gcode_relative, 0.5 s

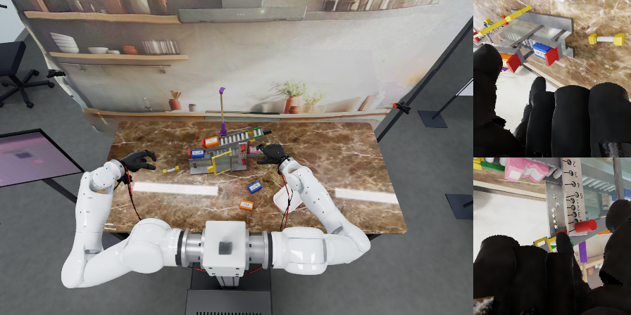R 500 -133 211, 9 82 -57, -96 -7 -26, 50, tips -6 -109 213, 6 -177 199, -24 -127 100, -12 -128 91, 9 -120 81. L 397 356 268, 2 -89 -46, 88 24 -41, 46, tips -35 115 206, -21 168 200, -28 125 101, -16 123 93, 2 118 87. Camera -164 -33 1264, 53 1 -85, 3 -100 0

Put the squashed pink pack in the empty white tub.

T1 G91 G1 X37.2 Y-36.5 Z-48.0 A-8.0 B4.0 C0.8 S54.5
T1 M100 (thumb) -1.0 1.1 0.3
T1 M100 (index) -0.8 -1.1 0.4
T2 G91 G1 X0.0 Y0.0 Z0.0 A0.0 B0.0 C0.0 S48.9
